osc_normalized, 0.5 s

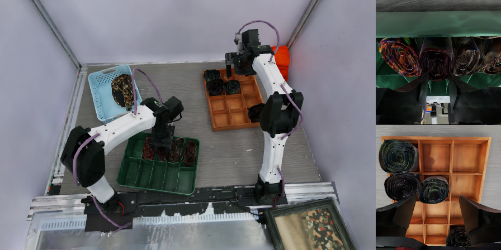R 541 -264 135, 55 5 -83, 8 -100 0, 85. L 186 95 93, -3 0 -100, -19 -98 0, 35. Camera -104 8 873, 46 -3 -89, -5 -100 1

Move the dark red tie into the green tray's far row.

[0.000, 0.000, 0.000, 0.000, 0.000, 0.000, -0.96, 0.000, 0.000, -0.004, -0.006, 0.001, -0.004, -0.19]
